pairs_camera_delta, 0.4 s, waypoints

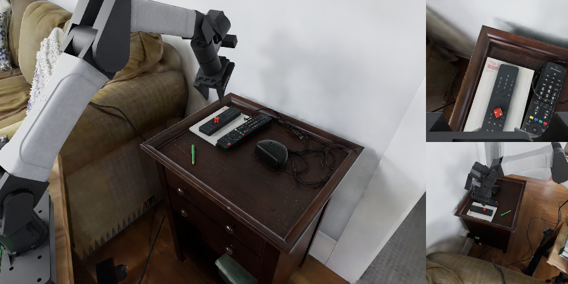R 2 -134 802, 25 40 88, 90 25 -36, 46. Camera 526, -2 -77 -64

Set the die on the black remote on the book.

position x=-14 y=+11 z=-28 rotation rx=-1.5 ry=-0.9 rz=+1.1 grip=-1
